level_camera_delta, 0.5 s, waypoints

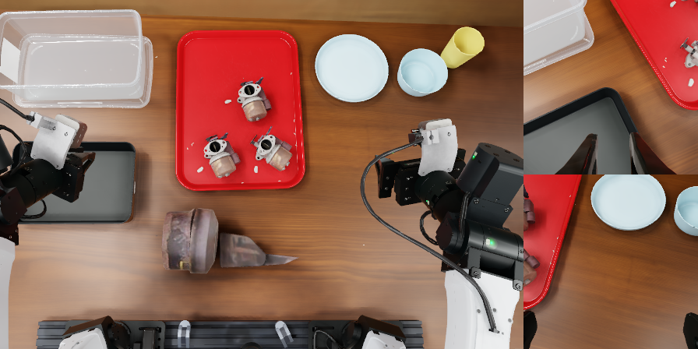R 280 631 178, -13 72 68, 98 0 18, 92. L -287 667 184, 28 77 57, 91 -1 -42, 22. Camera 877, 5 97 22, 100 -5 0

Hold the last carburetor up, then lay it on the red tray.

done
